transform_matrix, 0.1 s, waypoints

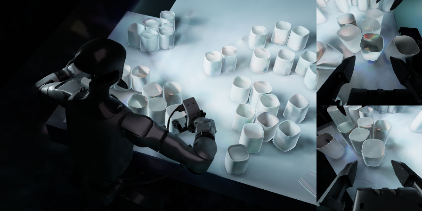R 272 -123 107, 37 72 -59, 88 -47 -2, 79. L 239 140 107, 26 -76 -59, -94 -34 2, 80. Camera -559 -606 1220, 55 40 -74, 58 -81 0
right matrix: 0.290 0.881 0.374 0.272 0.512 -0.473 0.717 -0.123 0.809 -0.016 -0.588 0.107; gripper: 0.079
left matrix: 0.220 -0.941 0.259 0.239 -0.553 -0.339 -0.761 0.140 0.804 0.025 -0.594 0.107; gripper: 0.080

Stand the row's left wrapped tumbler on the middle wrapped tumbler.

right matrix: 0.285 0.881 0.378 0.272 0.510 -0.474 0.718 -0.123 0.811 -0.012 -0.584 0.107; gripper: 0.080
left matrix: 0.216 -0.941 0.259 0.239 -0.553 -0.337 -0.762 0.139 0.804 0.021 -0.594 0.107
